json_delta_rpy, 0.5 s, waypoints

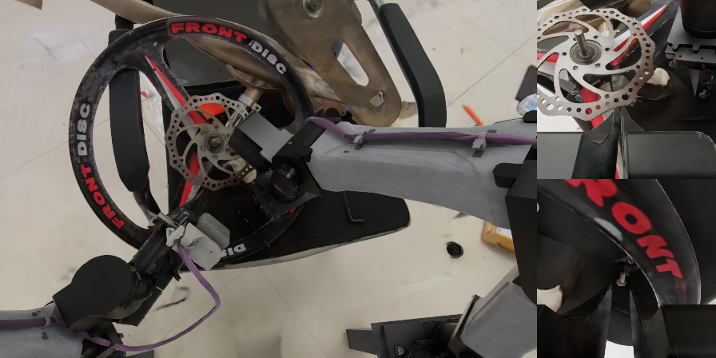R 265 -35 482, 22 0 -98, -89 -41 -20, 17. L 250 66 584, 81 -59 -5, -53 -68 -51, 1. Camera 57 3 1044, 42 -8 -90, -9 -99 5

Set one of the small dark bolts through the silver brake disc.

{"right": {"position": {"x": 1.2, "y": -2.1, "z": 0.1}, "rotation": {"roll": -0.3, "pitch": -0.2, "yaw": -0.2}, "grip": 0.18}, "left": {"position": {"x": 0.0, "y": 0.0, "z": 0.1}, "rotation": {"roll": 0.1, "pitch": 0.0, "yaw": 0.0}}}
